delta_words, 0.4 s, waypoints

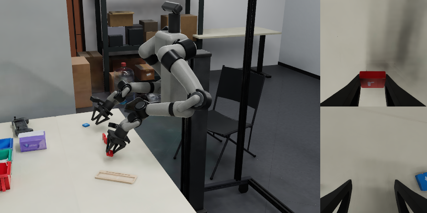R -356 763 1860, -63 70 -35, -52 -5 85, 56. L -233 785 1540, -50 87 -5, 77 47 43, 31. Base. Camera 830, 0 34 94, 100 0 0

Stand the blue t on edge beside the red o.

R left 39 up 3 away 47 tipaway 8 ccw 4 tipright 10 open 1 L right 1 up 2 away 25 tipaway 13 ccw 16 tipleft 12 close 31 B500500500
